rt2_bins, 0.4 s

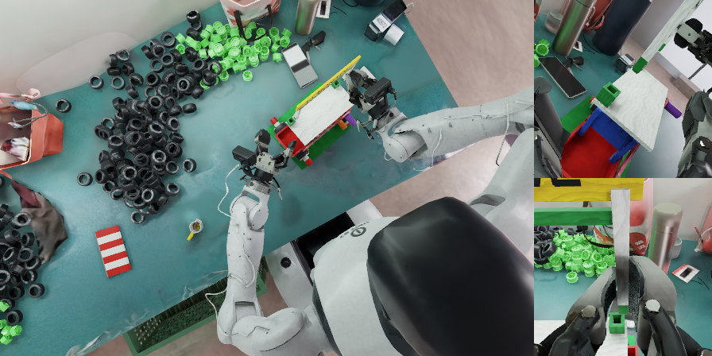R 478 -232 302, 98 18 -1, 18 -98 -1, 9. L 427 18 244, 63 -77 11, -68 -48 56, 99. Camera 296 130 1265, 4 -2 -100, -48 -88 0

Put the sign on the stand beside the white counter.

0 131 134 123 128 123 128 255 128 128 128 128 128 128 43
